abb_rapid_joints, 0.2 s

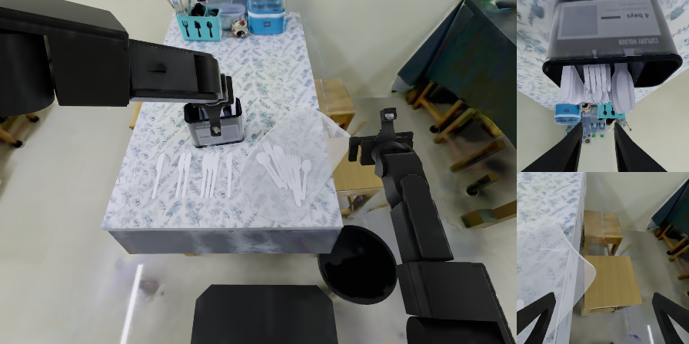R joints -7 10 0 -86 0 1 35, 615 -283 155, 85 -10 -52, -1 -98 17, 99. L joints 77 -19 -112 72 -52 -54 -1, 719 149 209, 66 10 -75, -13 99 2, 32. Torso joints 0. Base. Camera 218 25 652, 50 0 -86, 1 -100 0
T_ROB_R: MoveAbsJ [-6.8,9.7,-0.4,-86.2,0.3,1.0,34.8], vmax, fine, tool0;
T_ROB_R: g_MoveTo 99.4;
T_ROB_L: MoveAbsJ [76.8,-18.9,-111.6,72.1,-51.7,-53.6,-1.5], vmax, fine, tool0;
T_ROB_L: g_MoveTo 31.7;
Set_torso [0.0];
Set_base [0.0,0.0,0.0];

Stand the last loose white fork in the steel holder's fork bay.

T_ROB_L: MoveAbsJ [80.0,-21.7,-109.5,81.2,-49.0,-59.9,-3.2], vmax, fine, tool0;
T_ROB_L: g_MoveTo 74.0;
